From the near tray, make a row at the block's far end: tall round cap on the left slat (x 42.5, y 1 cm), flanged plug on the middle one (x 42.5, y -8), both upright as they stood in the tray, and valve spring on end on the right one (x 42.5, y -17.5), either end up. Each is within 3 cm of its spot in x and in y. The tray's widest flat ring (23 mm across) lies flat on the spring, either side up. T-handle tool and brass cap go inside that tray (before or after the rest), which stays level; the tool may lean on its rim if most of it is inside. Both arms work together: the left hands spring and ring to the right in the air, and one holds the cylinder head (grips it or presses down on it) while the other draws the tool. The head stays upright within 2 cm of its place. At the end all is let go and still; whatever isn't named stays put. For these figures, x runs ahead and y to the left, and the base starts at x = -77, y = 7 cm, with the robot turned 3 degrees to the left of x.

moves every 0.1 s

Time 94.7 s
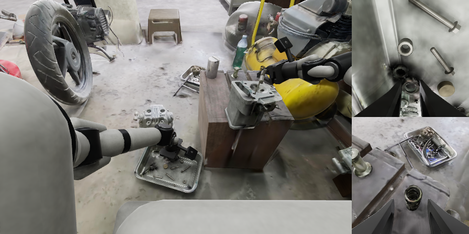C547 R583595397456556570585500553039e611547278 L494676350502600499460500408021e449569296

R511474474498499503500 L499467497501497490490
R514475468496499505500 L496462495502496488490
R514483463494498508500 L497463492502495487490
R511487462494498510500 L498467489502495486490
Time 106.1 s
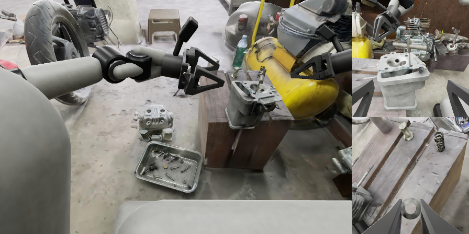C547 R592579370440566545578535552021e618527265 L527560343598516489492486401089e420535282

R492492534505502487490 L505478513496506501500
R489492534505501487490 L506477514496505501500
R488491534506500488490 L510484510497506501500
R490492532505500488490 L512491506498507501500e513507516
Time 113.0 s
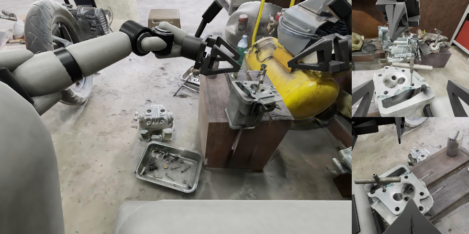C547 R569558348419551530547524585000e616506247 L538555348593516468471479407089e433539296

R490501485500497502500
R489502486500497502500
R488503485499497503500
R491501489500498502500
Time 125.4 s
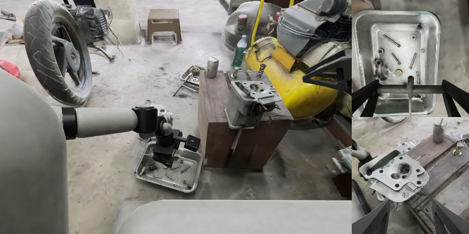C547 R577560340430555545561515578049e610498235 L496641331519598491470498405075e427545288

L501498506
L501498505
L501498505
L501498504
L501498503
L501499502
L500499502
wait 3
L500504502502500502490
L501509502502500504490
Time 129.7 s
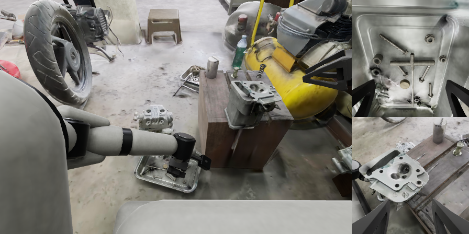C547 R577560340430555545561515578049e610498235 L500662333491599505470502405086e446561297

L481456490
L477456487
L476455486
L478460488
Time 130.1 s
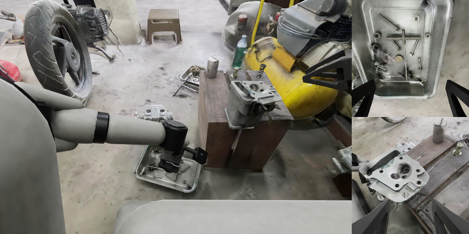C547 R577560340430555545561515578049e610498235 L494644330491599505470502405086e437547295

L480464489
L485476490
L489484491
L494493493
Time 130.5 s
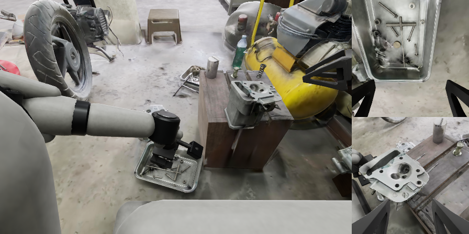C547 R577560340430555545561515578049e610498235 L490635329490599506471503404086e432539292

L497498493
L498500494
L498500494
L498500494
L498500494
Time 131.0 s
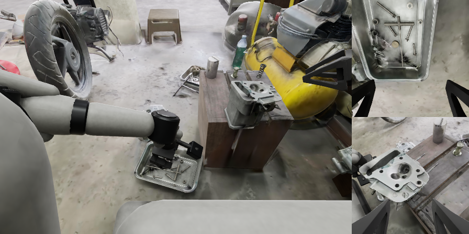C547 R577560340430555545561515578049e610498235 L489635328490599505471502404086e432539292

L498500496
L499501497
hold
hold
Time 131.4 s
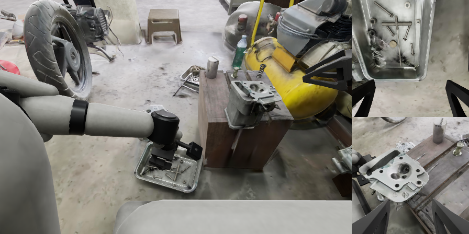C547 R577560340430555545561515578049e610498235 L489635327489599504471501404086e432539292

hold
hold
hold
hold
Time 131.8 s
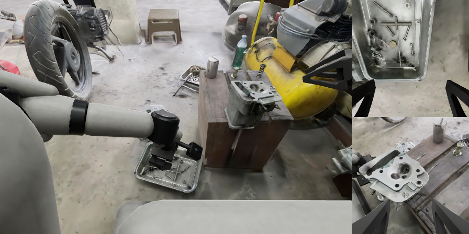C547 R577560340430555545561515578049e610498235 L489635327490599504471501404086e432539292

hold
hold
hold
hold
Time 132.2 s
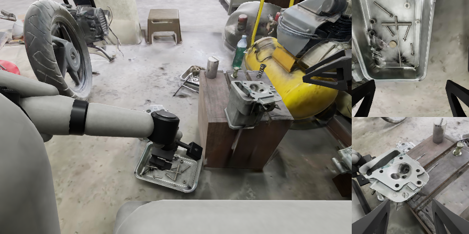C547 R577560340430555545561515578049e610498235 L489635327490599504471501404086e432539292

hold
hold
hold
hold
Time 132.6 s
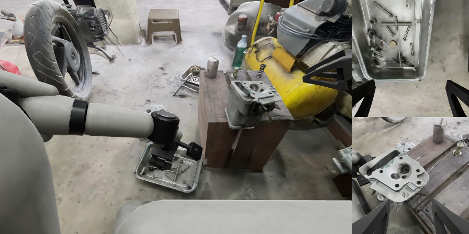C547 R577560340430555545561515578049e610498235 L489635327489599504471501404086e432539292

done
